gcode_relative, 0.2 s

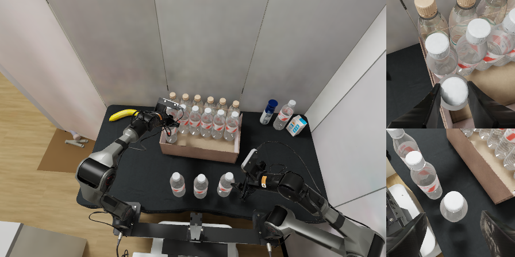R 120 -151 260, 33 53 -78, 84 -54 -1, 62. L 404 158 222, 61 -20 -77, -34 -94 -2, 32. Camera -163 2 1057, 53 4 -85, 6 -100 0

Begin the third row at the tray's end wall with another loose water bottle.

T1 G91 G1 X0.0 Y0.0 Z0.0 A0.0 B0.0 C0.0 S62.3
T2 G91 G1 X0.0 Y1.0 Z-0.6 A0.2 B-0.1 C-0.1 S45.1
